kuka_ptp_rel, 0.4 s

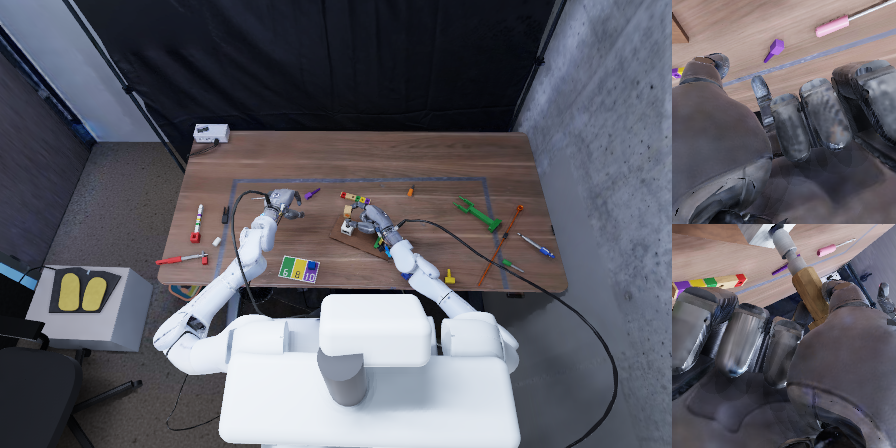R joints -56 -34 -36 -106 -11 -7 -10, 529 23 119, 21 83 -51, -97 25 1, 19, tips -49 -151 237, -47 -179 238, -25 -147 137, -3 -149 133, 15 -155 126. L joints 57 58 20 -128 27 35 -19, 547 193 149, 16 -23 -96, 95 30 8, 27, tips -71 148 226, -71 183 227, -35 153 129, -16 156 127, 5 164 120. Camera -160 41 1321, 48 2 -88, -1 -100 -2

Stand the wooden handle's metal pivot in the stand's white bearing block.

R: PTP_REL {A1 0.33, A2 0.00, A3 -0.04, A4 0.63, A5 0.36, A6 0.41, A7 0.71}
R: GRIP(0.0)
L: GRIP(29.9)
